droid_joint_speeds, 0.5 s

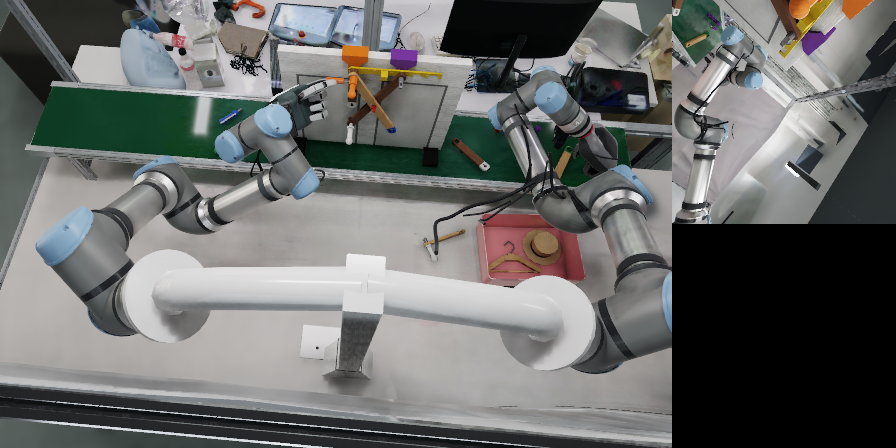R joints 76 -30 36 72 -85 -13, 669 -726 278, 47 -11 -87, -44 -89 -12, 42, tips -35 100 203, -33 158 204, -24 122 123, -46 121 109, -64 115 91. L joints -56 -150 -112 82 94 -30, 671 91 580, 56 -66 50, 63 -5 -77, 14, tips 40 114 192, 37 144 194, 26 121 119, 47 120 105, 66 113 87. Camera -203 24 1623, 40 3 -92, 8 -100 0

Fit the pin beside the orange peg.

[0.00, 0.00, 0.00, 0.00, 0.00, 0.00, 0.52, 0.000, 0.000, 0.000, 0.000, 0.000, 0.000, 0.000, 0.000, 0.000, 0.000, 0.000, 0.000, 0.000, 0.000, 0.000, 0.02, -0.01, 0.00, 0.01, -0.02, 0.00, 1.00, 0.000, 0.000, 0.000, 0.000, 0.000, 0.000, 0.000, 0.000, 0.000, 0.000, 0.000, 0.000, 0.000, 0.000, 0.000]
